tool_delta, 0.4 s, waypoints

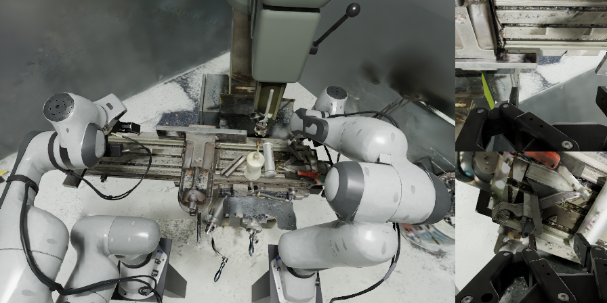R 366 915 658, -1 99 14, -95 3 -32, 47. L -349 721 551, 3 88 48, -100 1 5, 88. Camera 1118, 2 84 54, 100 -2 0

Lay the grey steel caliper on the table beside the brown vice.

R463487641485516483501
